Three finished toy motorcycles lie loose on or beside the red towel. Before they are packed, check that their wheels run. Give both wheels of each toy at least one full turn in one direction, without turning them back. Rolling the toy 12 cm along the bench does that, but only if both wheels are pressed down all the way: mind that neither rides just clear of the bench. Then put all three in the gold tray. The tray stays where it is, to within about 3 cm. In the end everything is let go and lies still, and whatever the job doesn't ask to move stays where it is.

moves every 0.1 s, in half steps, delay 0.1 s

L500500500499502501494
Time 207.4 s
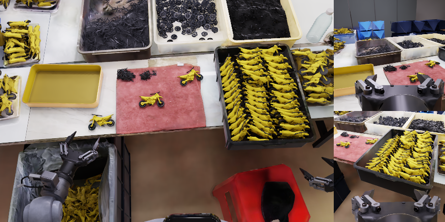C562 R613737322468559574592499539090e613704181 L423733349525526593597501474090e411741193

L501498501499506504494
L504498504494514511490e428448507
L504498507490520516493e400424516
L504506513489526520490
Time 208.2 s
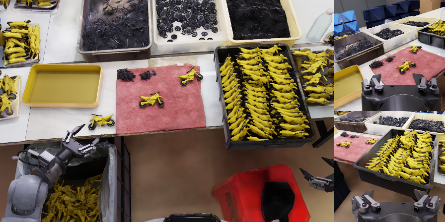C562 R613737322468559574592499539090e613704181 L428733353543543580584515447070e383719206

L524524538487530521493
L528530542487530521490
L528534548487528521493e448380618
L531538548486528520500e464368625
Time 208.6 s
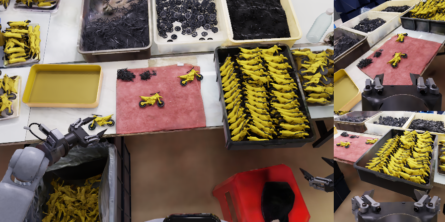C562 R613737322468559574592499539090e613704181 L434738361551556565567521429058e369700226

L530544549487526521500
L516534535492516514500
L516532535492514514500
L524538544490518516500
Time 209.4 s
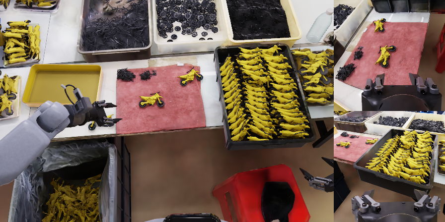C562 R613737322468559574592499539090e613704181 L447751378553575540537522410056e372663271

L528540551492518514500
L531542551493518513500
L530542552493516513500
L520526534494510508500
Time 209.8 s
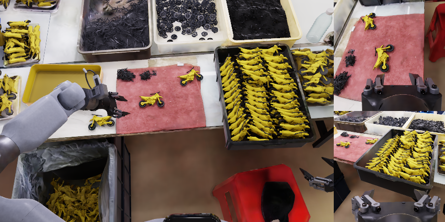C562 R613737322468559574592499539090e613704181 L454759388550582528522520404056e384657291

L518526535494510508500
L526534542493514510500
L534538548494516511500
L520528537497510508500
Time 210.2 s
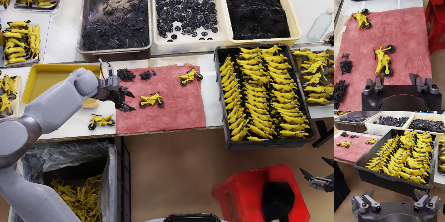C562 R613737322468559574592499539090e613704181 L461766397546587518509516402056e397659306

L514524531496508507500
L514522528496508507500
L517520528497508506500
L511516520497506503500
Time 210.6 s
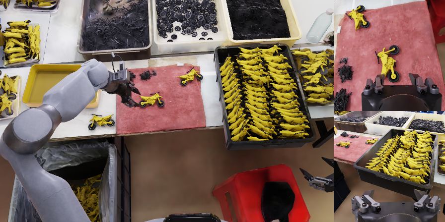C562 R613737322468559574592499539090e613704181 L464770402543589514503514401056e406662314

L507514516497504503500
L507510513499504504500
L507508510
L506508508499502501500
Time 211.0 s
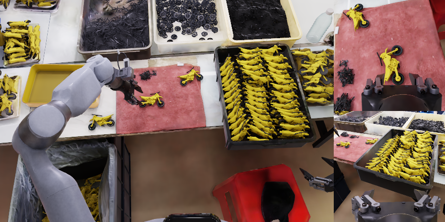C562 R613737322468559574592499539090e613704181 L466773405541590512500513401056e411665318

L504510507497502503500
L509508508497504503500
L507506507
L503504506
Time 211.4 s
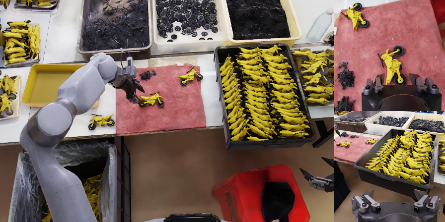C562 R613737322468559574592499539090e613704181 L467774407540591510498512401056e415666320

hold
hold
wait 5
L501508501
L506516503
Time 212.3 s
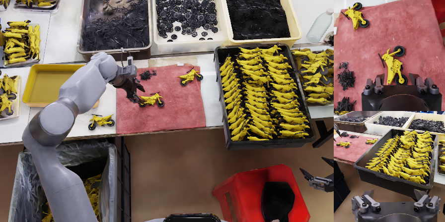C562 R613737322468559574592499539090e613704181 L467775408540591510498512401056e416667321

L511526506
L513528510
L510524510
L506518508
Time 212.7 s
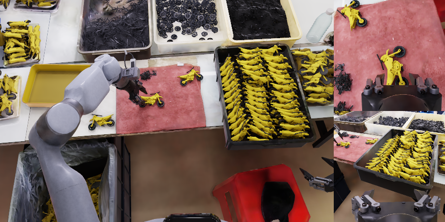C562 R613737322468559574592499539090e613704181 L469780408540591509497511401056e418670322

L506514508
L507514507
L506514506
L504510504
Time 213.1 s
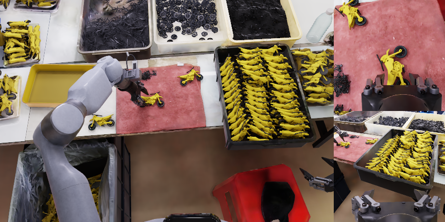C562 R613737322468559574592499539090e613704181 L471783409540591509497511401056e420673323

L503510506
L504510507
L503506506
L503502506
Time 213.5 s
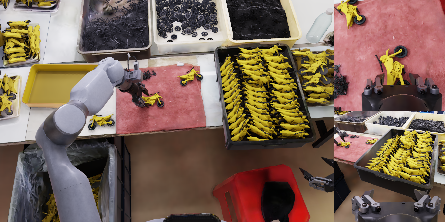C562 R613737322468559574592499539090e613704181 L471785409540591509497511401056e421674324

L500498506
L500500506
L500500506
L501500504
L500498503
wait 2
L500498506
L500498506
L500500503
hold
L499500504
L500500506
L500500506500498500460
L501500501500498500460
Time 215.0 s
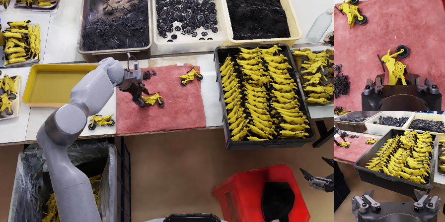C562 R613737322468559574592499539090e613704181 L471785410540591510498511401050e421675324

L500500500500500500460
L500500500500500500464
L500500500500500500464
L497500500500500500464
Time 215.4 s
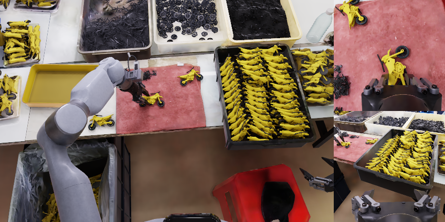C562 R613737322468559574592499539090e613704181 L472785410540591510498511401037e420674324

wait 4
L499494499
L499486499503500500490
L496476493510500501490
L491468489516500501490
L486472472524500501490
L482478465534500503490
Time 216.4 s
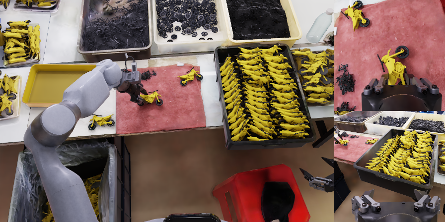C562 R613737322468559574592499539090e613704181 L469780409539590519499521402037e413668320

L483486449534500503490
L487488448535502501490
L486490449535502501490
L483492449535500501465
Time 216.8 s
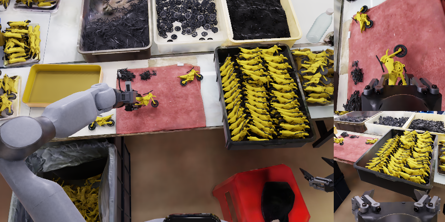C562 R613737322468559574592499539090e613704181 L464776404537582544499548412027e398661307

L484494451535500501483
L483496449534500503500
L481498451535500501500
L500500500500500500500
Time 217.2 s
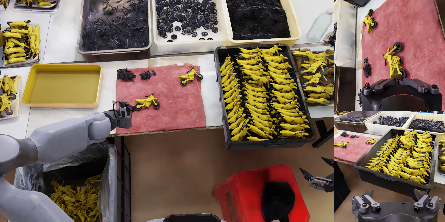C562 R613737322468559574592499539090e613704181 L458772396535564568498574432000e387662297

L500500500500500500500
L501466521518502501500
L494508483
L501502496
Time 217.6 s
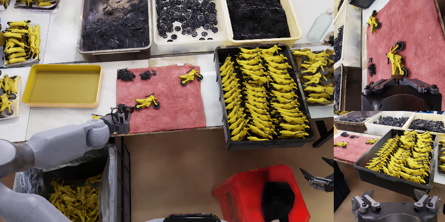C562 R613737322468559574592499539090e613704181 L458772396535564568497573432000e385663295

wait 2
L503502500497500500514
L503500500493498499510
L504498510483498497516
L506496517477498497509
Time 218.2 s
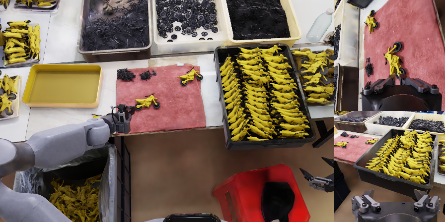C562 R613737322468559574592499539090e613704181 L458773395535568565499569428011e386662296

L506490528472496497515
L506494525465496496511
L504490533466496494516
L503494534466494497511
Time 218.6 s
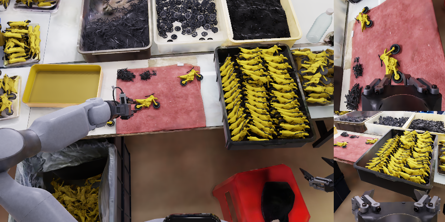C562 R613737322468559574592499539090e613704181 L460773397536581547502549413028e392659301

L501500530469494497516
L503500528473496496511
L497502523477496497507
L499502521480496500511
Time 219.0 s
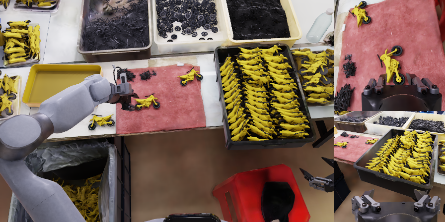C562 R613737322468559574592499539090e613704181 L461774401538589526506526404046e401660310

L501506518479498499510
L501506516484498499506
L497504514490496499500
L500504508493498499500
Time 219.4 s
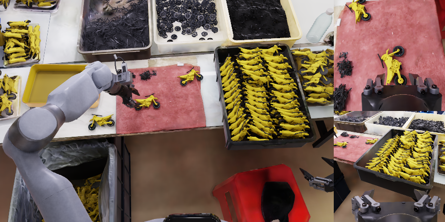C562 R613737322468559574592499539090e613704181 L462774403539591516507514401055e407662315

L501504507
hold
hold
hold
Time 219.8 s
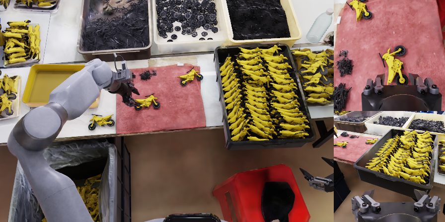C562 R613737322468559574592499539090e613704181 L462775404539591514508512401055e409664317

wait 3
L503506500
L506514503
L510526504
L510528507
L510524507
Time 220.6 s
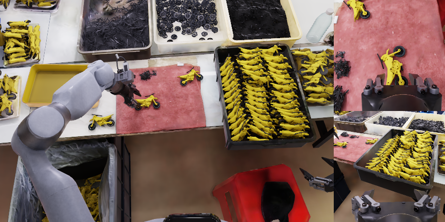C562 R613737322468559574592499539090e613704181 L464778404539591514508511401055e410666318

L507518507
L506516508
L504514507
L504514507
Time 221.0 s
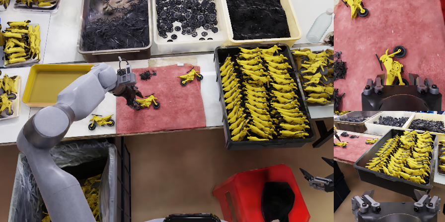C562 R613737322468559574592499539090e613704181 L465783405539591513508511401055e412669319

L504510507
L504510507
L504510507
L503506506
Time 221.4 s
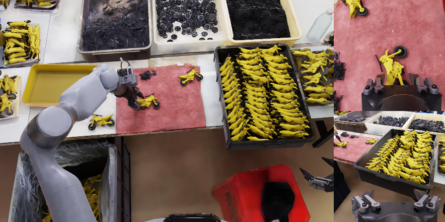C562 R613737322468559574592499539090e613704181 L466785405539591513508511401055e413670320

L501502504
L499498504
L499498504
L499500504
L499500504
L499498504
L499498504
L499498504
L499500504
L499500504
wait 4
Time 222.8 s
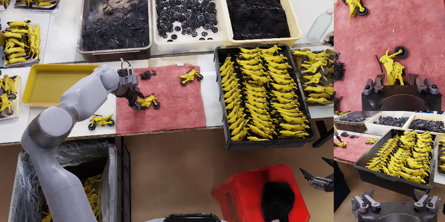C562 R613737322468559574592499539090e613704181 L467785406539591514508512401055e413671320

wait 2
L499500504
L499500507
L499500504499500501460
L501500499497502500460
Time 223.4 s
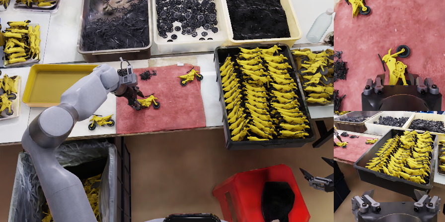C562 R613737322468559574592499539090e613704181 L466785407539591515508513401049e414671320

L503500497499500499460
L500502497500500500464
L500502497500500500464
L501500499499500501464
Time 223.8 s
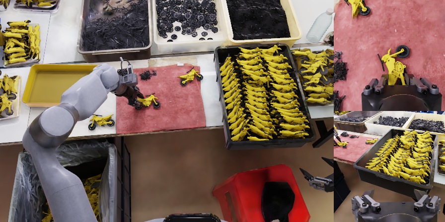C562 R613737322468559574592499539090e613704181 L466785407539591514508512401037e414671321

hold
hold
hold
hold
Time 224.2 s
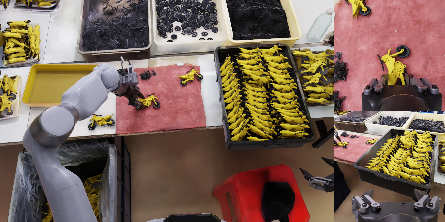C562 R613737322468559574592499539090e613704181 L466785407539591514508512401037e414671321

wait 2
L500498497
L499496499
L501492499
L501490499
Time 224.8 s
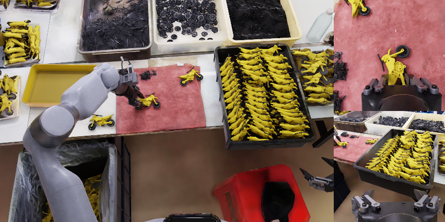C562 R613737322468559574592499539090e613704181 L466785407538591514508512401037e414671321

L501494499
L499498499
hold
hold
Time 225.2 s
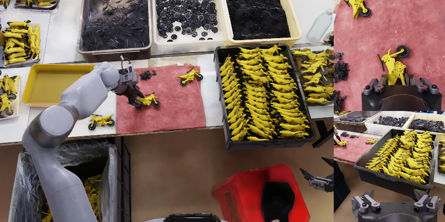C562 R613737322468559574592499539090e613704181 L466784407538591514508512401037e413669320

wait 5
L500494500
L500488497503500500490
L494480492514500500490
L490476487521500501490
L486480472528502503490
